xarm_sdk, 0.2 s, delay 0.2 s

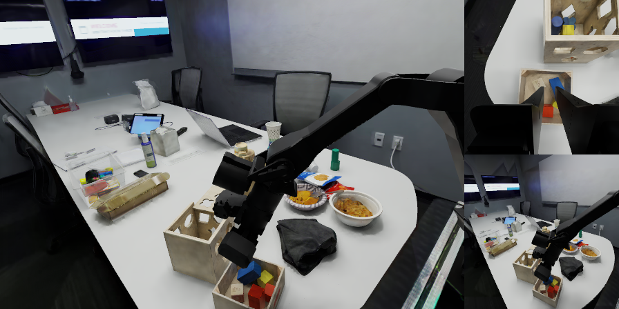R 369 273 158, 37 18 -91, 42 -91 -1, 15. Camera 34 534 575, 71 -56 -42, -65 -75 -10
arm.set_servo_cartesian([369.2, 272.6, 157.5, -179.5, -24.4, 24.8])
arm.set_gripper_position(149)

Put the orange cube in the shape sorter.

arm.set_servo_cartesian([309.5, 274.3, 105.5, -178.8, -26.7, 22.0])
arm.set_gripper_position(151)
